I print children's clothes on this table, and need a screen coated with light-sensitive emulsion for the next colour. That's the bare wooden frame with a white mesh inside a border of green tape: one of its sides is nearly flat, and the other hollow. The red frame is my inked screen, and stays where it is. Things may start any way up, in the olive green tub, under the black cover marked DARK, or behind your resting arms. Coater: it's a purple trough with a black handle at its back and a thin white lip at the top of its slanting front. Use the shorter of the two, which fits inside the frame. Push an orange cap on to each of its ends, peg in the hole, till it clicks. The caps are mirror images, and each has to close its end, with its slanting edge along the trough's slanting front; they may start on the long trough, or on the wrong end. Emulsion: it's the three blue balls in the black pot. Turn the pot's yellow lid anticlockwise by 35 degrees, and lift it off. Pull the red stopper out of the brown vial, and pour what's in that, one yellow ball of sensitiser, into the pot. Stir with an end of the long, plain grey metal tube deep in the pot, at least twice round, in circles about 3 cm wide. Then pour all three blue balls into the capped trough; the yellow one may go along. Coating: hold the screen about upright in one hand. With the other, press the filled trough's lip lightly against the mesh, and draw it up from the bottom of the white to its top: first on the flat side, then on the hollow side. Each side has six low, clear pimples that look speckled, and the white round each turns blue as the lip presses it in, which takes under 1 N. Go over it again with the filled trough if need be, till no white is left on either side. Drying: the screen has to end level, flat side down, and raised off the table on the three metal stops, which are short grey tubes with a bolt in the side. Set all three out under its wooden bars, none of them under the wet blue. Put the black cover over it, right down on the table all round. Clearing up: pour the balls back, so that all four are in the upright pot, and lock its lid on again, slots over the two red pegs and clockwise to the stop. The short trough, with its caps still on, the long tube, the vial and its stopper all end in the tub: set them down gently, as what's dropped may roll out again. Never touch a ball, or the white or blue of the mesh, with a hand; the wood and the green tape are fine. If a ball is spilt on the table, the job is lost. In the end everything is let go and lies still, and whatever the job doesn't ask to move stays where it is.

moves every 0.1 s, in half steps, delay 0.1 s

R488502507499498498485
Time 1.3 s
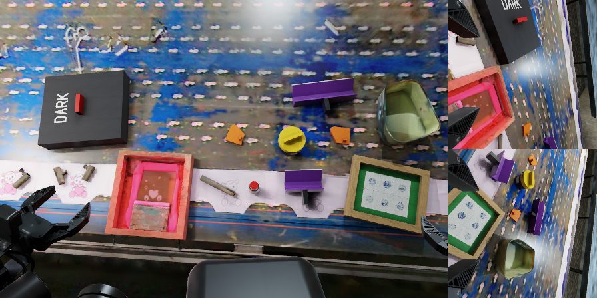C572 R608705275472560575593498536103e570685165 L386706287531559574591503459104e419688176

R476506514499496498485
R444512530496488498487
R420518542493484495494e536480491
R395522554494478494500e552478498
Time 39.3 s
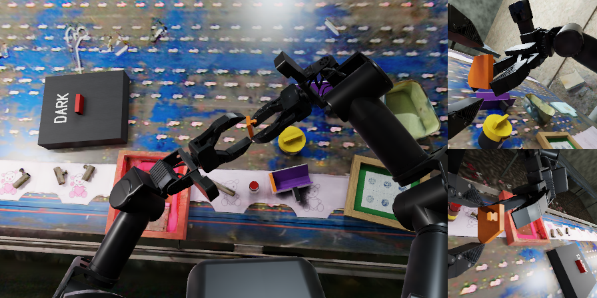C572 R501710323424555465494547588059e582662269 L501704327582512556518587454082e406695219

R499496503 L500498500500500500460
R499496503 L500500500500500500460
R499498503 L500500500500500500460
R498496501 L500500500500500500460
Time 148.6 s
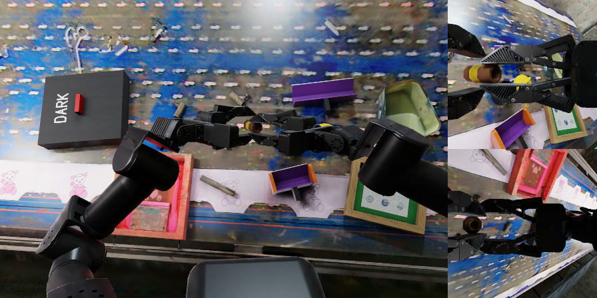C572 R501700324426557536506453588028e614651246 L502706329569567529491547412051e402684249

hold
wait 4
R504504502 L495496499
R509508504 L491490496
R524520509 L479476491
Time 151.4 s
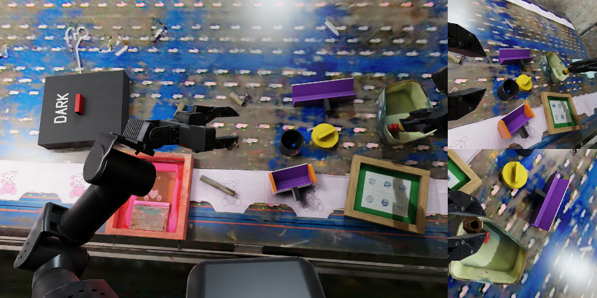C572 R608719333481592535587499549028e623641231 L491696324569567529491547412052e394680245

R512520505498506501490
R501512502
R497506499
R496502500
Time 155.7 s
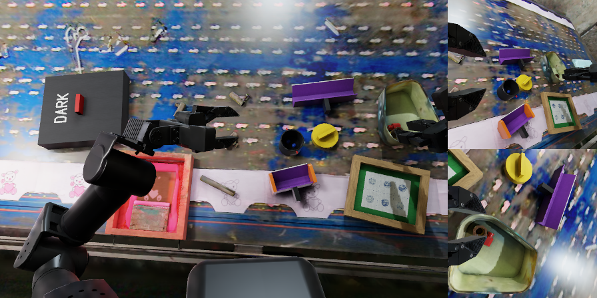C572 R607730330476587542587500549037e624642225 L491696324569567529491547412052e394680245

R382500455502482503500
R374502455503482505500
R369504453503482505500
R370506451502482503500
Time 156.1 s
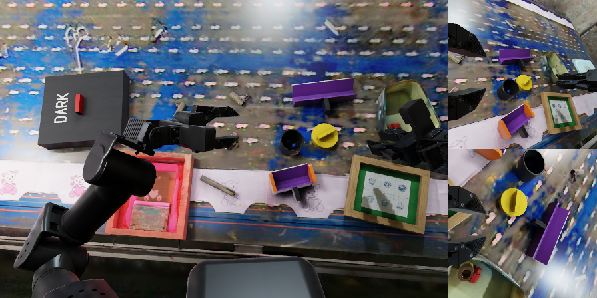C572 R585729322469585542581501558037e625640222 L491696324569567529491547412052e394680245

R367506450503480505500e495530499
R365506451503480505500e489542502
R365508451503482505500
R364504452504482507500
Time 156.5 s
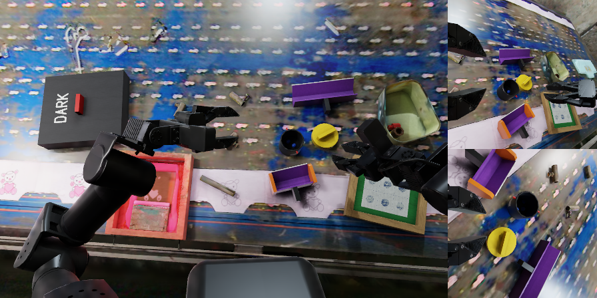C572 R559730313463584540573500568037e624645222 L491696324569567529491547412052e394680245

R364502452504482507500
R363504450501480506500
R361504451501480506500
R364498456506482506500e450584525
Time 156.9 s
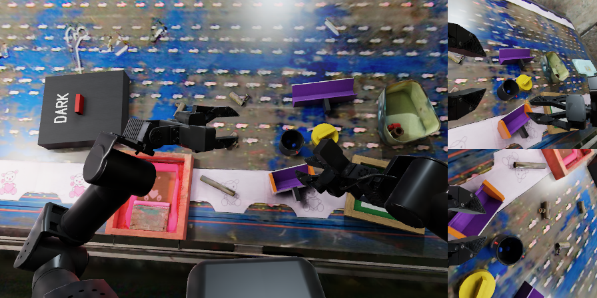C572 R533732303455582536564501576037e619657226 L491696324569567529491547412052e394680245

R363498455506480506500e441588525
R361500451502482508500
R367504457502482508500
R370506460504482507500
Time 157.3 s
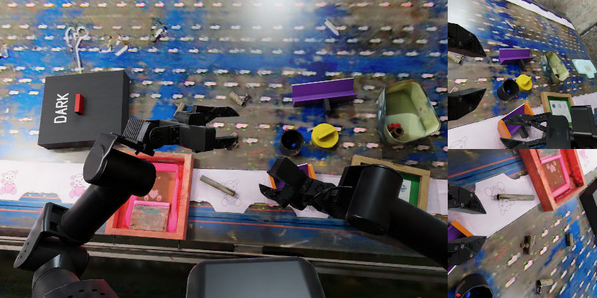C572 R506732295448579533555500584037e607672232 L491696324569567529491547412052e394680245

R396516472503486505500
R417526481502490503500e443544513
R452528493e461530504
R471526489
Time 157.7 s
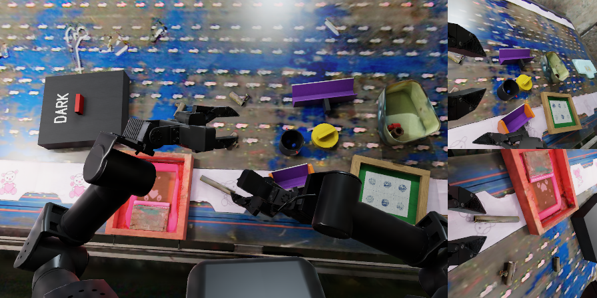C572 R488736291444576531547499588037e596682236 L491696324569567529491547412052e394680245

R490516499
R494506497
hold
hold
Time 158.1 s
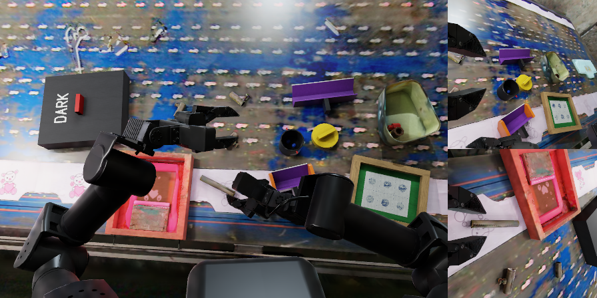C572 R485738290443577531547500588037e594683236 L491696324569567529491547412052e394680245

R495512499498498501509
R491522501498498501509
R485540506499500498507
R477552509
R478552506
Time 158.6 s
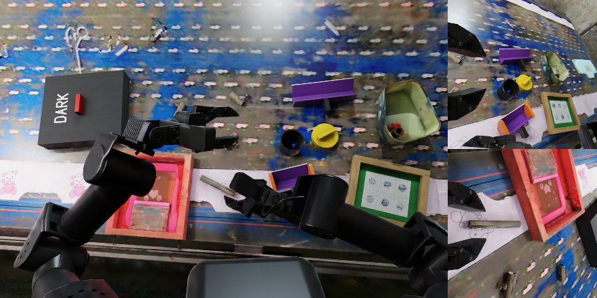C572 R483744291443577530547500588045e592685237 L491696324569567529491547412052e394680245

R482546506
R488530507
R490518503
R496506505
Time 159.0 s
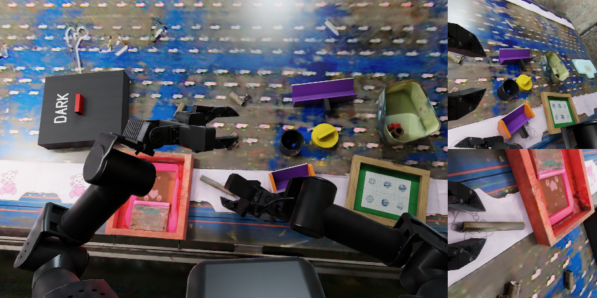C572 R480752292444577529547501588045e588687237 L491696324569567529491547412052e394680245

hold
hold
hold
hold
hold
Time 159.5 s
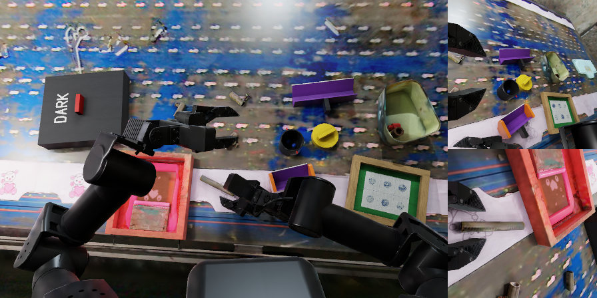C572 R479753292443577529547501588045e588687237 L491696324569567529491547412052e394680245

hold
hold
R500500500500500500460
R500500500500500500460
R500500500500500500463
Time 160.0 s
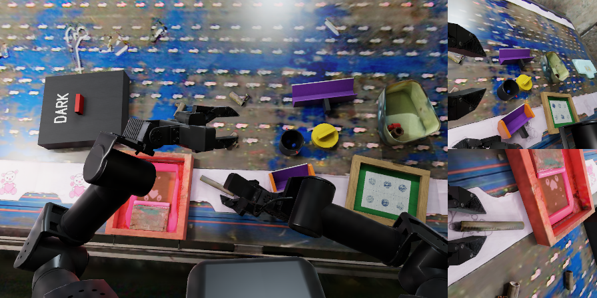C572 R479753292443577529547500588028e588687237 L491696324569567529491547412052e394680245

R502502499500500500482
R502502499500500500482
R502500499500500500482
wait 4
R502494499 L500500500500500500540
R500486500 L500500500500500500540
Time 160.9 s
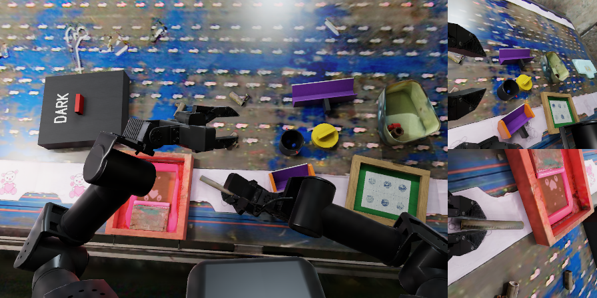C572 R479753292443577529546500589018e588687237 L491696324569567529491547412056e394680245

R501466502503500501490 L500500500500500500539
R502448508505498501490 L500500500500500500521
R514440520522492501490 L500500500500500500509
R526440529536486502490
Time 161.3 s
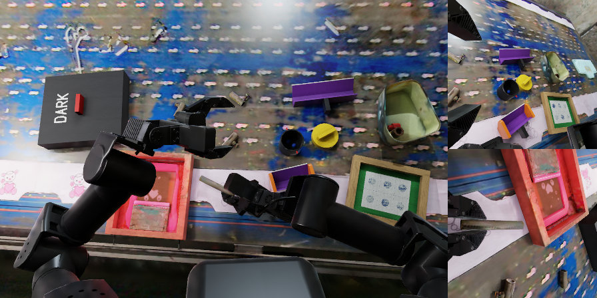C572 R481746292443576531545497589018e591684238 L491696324569567529491547412099e394680245

R539452524548476500490
R549458529556468497490
R554466526558462492490
R556468530557460487490e560442479
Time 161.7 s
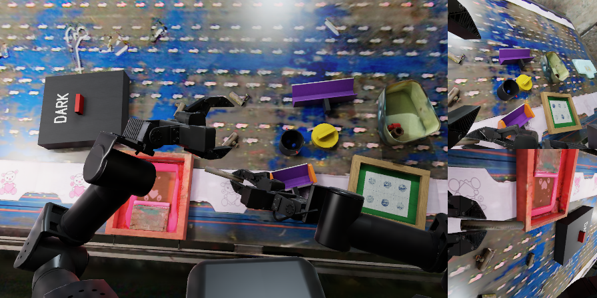C572 R488735300435561546528463589018e604674236 L491696324569567529491547412100e394680245

R557472531553456481490e545448486
R558474533552456474490
R557470539551458468490
R555468540549458465490
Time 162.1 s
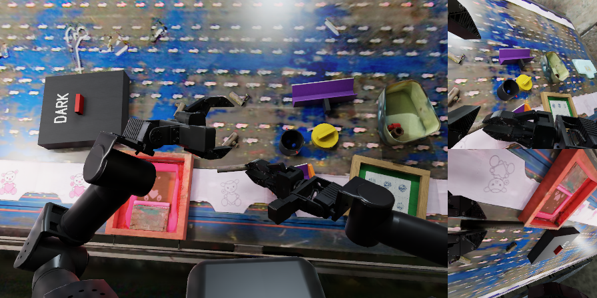C572 R499729305428553546492429570018e614663234 L491696324569567529491547412100e394680245

R554464541547460461490 L505510501496500498500
R555466542546462455490 L513518502493498495500
R552462542545464451490 L530538504485498490500
R550462543544468449490 L544554504479498484500
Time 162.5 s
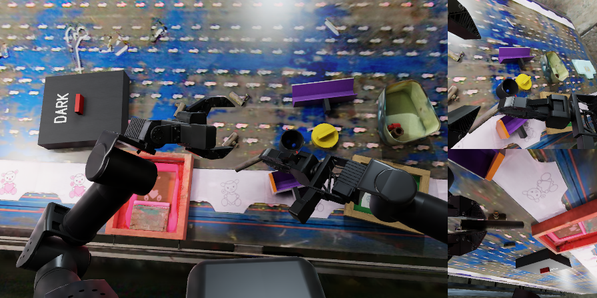C572 R510723312432560543451420535018e618654236 L493698325570566527493543410100e396681245

R545460538545472446490e506476506 L554570506472496479500
R541460534544474444490e503482505 L561580506468496477500
R540458533541480444490 L566584506468496477500
R541458534543484438490 L566584506468496477500
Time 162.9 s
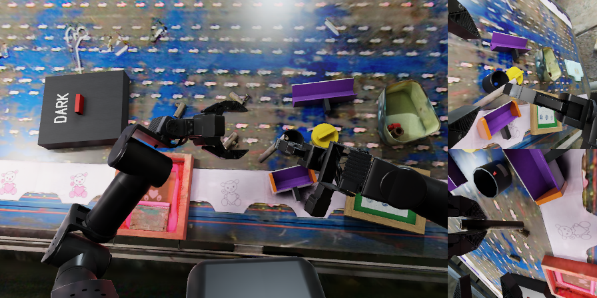C572 R522718320451570552418443499018e619648238 L503712326578560516500526403100e406688245

R534460531542486441490 L566582506471496478500
R529466527539488443490 L564582507472496479500
R521482520531492454490 L559570505478496485500
R511494515523494468490 L552556507484498488500
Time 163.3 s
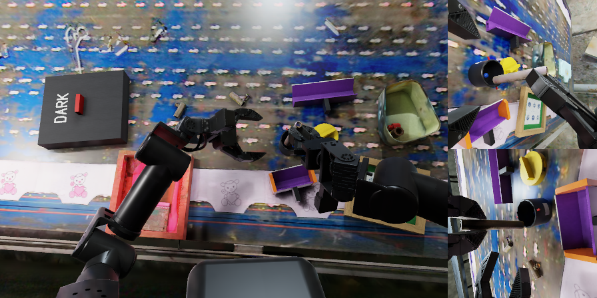C572 R532711327478568570402487482018e618647241 L515729327586550507505505400100e418692246

R502508503511496482490 L540534505493500492500
R496510498505498493490e494518501 L525524504
R495506499e496514498 L514508504
R495506496 L506502503
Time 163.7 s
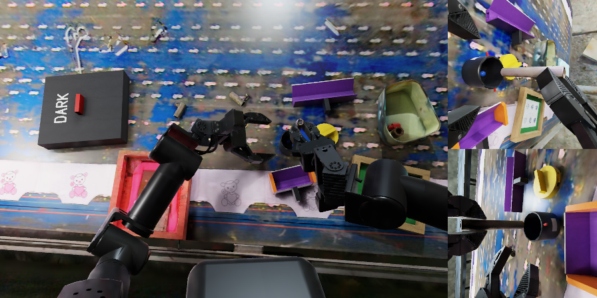C572 R533712328485564575402501480018e616649243 L522737327588547505506500400100e425694248

L504496502
L504498502
L504498502
L504498502
L504498502
L503498501
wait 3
L512512500
L522524501
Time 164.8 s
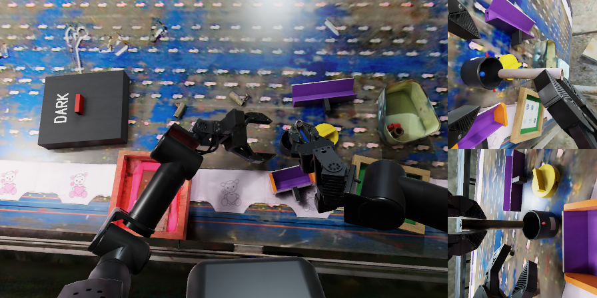C572 R533712328485564575402501480018e616649243 L522737328588547505506500400100e426693249

L539544500
L550556503499498498500
L552558502
L547554501e543484535
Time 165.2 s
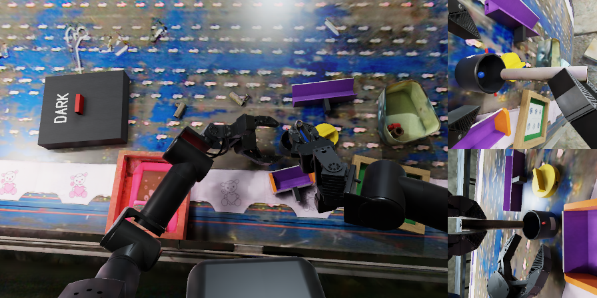C572 R533712328485564575402501480018e616649243 L530746328588546506507500400100e433693251

L532536503e526482533
L515522503
L507508505
L505502501
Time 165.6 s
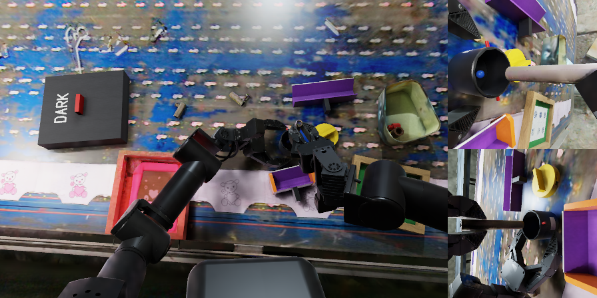C572 R533712328485564575402500480018e616649243 L535753328588546506507500400100e438691255

hold
hold
hold
L501498502500500500460
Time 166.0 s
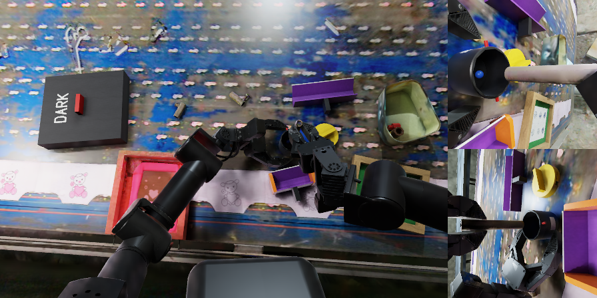C572 R533712328485564575402500480018e616649243 L536753329588546506507500400100e439691256

L500498500500500500460
L500500500500500500460
L500502500500500500460
L497502499500500500460
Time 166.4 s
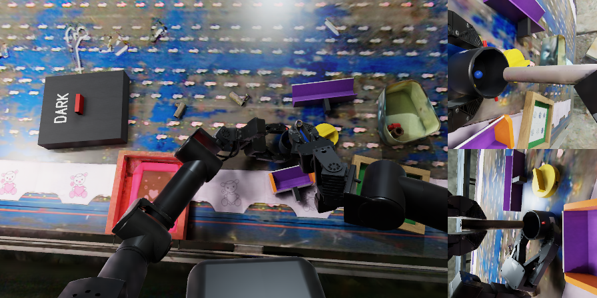C572 R533712328485564575402500480018e616649243 L536753329589546506507500400072e439691256

L497502499500500500460
L497502499500500500460
hold
hold
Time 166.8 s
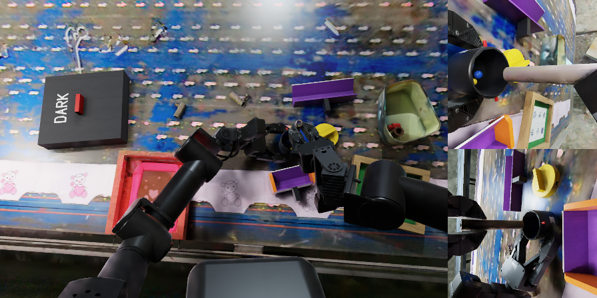C572 R533712328485564575402501480018e616649243 L536753329589546506507500400072e439691256

hold
hold
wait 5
R497514502
R495526503
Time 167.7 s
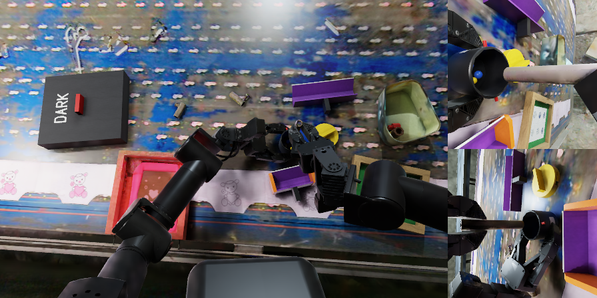C572 R532712328485564575402501479018e616650243 L536753329589546506507500400072e439691256

R497548502
R499562498
R501570495
R501568495
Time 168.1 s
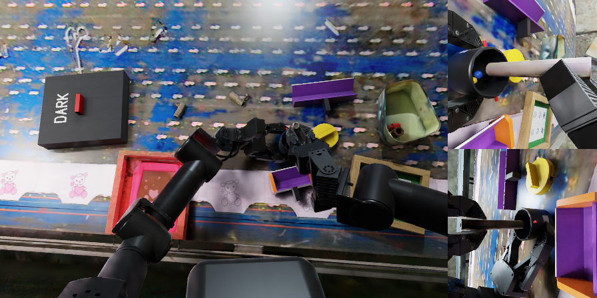C572 R532721329484563576402501479018e614654243 L536753329589546506507500400072e439691256

R501550495
R501534495
R500520500
R500518504
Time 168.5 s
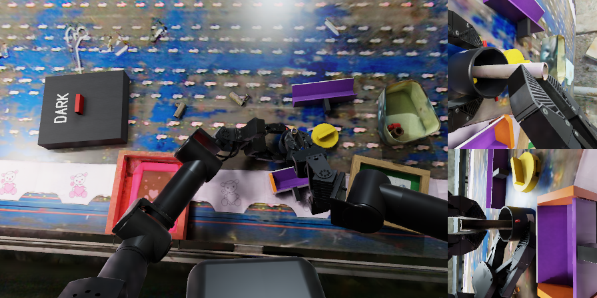C572 R532729329484564576402501479018e612657243 L536753329589546506507500400072e439691256

R493516504
R487514501e489518504
R486514487e490518499
R488514475
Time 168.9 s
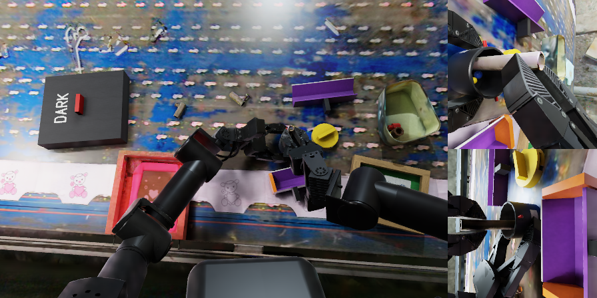C572 R529729331484563576402500480018e611659244 L536753329589546506507500400072e439691256

R499516466
R511516463
R527514471
R532514479
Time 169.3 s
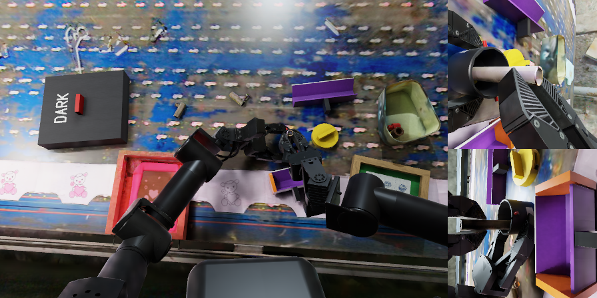C572 R529729327484563576402500479018e611660242 L536753329589546506507500400072e439691256

R534514492
R533514502
R524514514
R523514524
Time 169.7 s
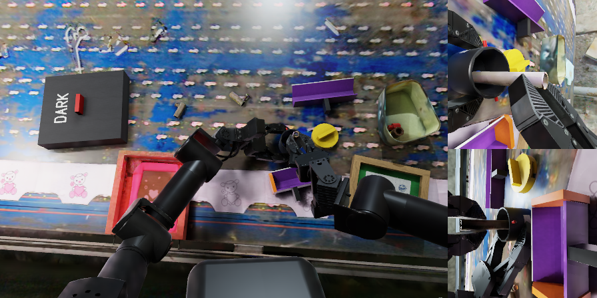C572 R533729327483563576402499479018e614658240 L536753329589546506507500400072e439691256

R511514523
R497514518
R483514510
R477506509
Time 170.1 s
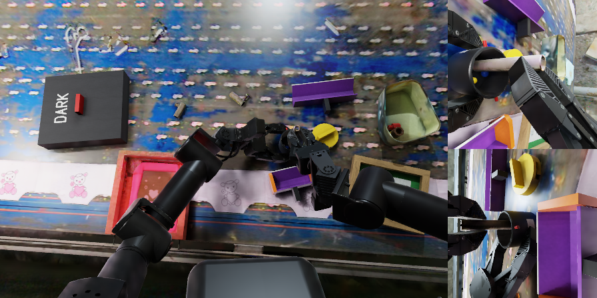C572 R533731331484564575402500479018e612658242 L536753329589546506507500400072e439691256

R472498500
R475500489
R483500478
R486500469
